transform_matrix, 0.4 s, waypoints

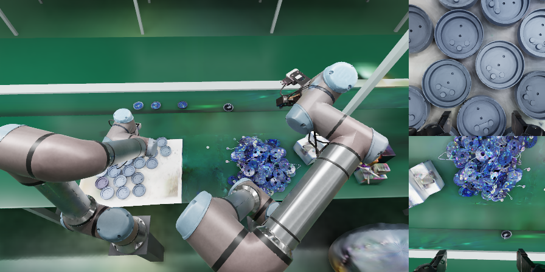R 369 -368 434, 50 -3 -87, 0 100 -3, 88. L 419 323 16, -1 0 -100, 57 82 0, 78. Camera -198 -4 1062, 56 -3 -83, -3 -100 1
right matrix: -0.868 0.000 0.496 0.369 -0.015 1.000 -0.026 -0.368 -0.496 -0.030 -0.868 0.434; gripper: 0.088
left matrix: -0.818 0.575 -0.005 0.419 0.575 0.818 0.004 0.323 0.007 0.000 -1.000 0.016; gripper: 0.078

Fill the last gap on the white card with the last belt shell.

left matrix: -0.818 0.575 0.000 0.419 0.575 0.818 0.004 0.322 0.002 0.003 -1.000 0.045; gripper: 0.087
